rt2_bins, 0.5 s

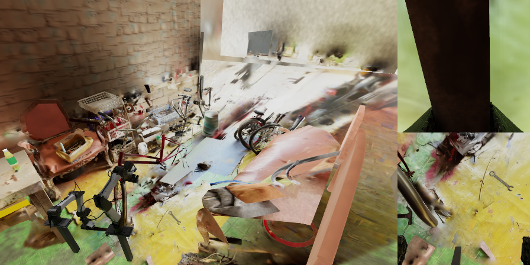R 277 -327 785, 47 0 -88, -3 -100 -2, 94. L 233 307 15, -3 0 -100, -100 7 3, 38. Camera -818 -1054 2013, 84 11 -53, 13 -99 0

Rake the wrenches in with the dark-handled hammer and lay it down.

0 128 128 128 128 128 128 0 128 127 128 128 128 128 255
